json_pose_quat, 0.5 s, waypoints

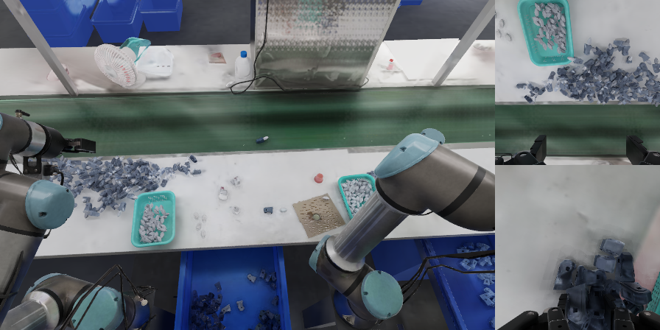R 437 -643 37, 0 0 -100, -41 91 0, 43. L 381 440 428, 48 -1 -88, 2 100 -1, 87. Camera -93 -2 1047, 54 -4 -84, -5 -100 1
{"right": {"position": [0.437, -0.643, 0.037], "rotation": [0.001, -0.208, 0.978, 0.002], "gripper": 0.043}, "left": {"position": [0.381, 0.440, 0.428], "rotation": [0.247, 0.006, 0.969, -0.006], "gripper": 0.087}}

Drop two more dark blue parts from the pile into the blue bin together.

{"right": {"position": [0.436, -0.644, 0.106], "rotation": [0.000, -0.208, 0.978, 0.002], "gripper": 0.002}, "left": {"gripper": 0.088}}
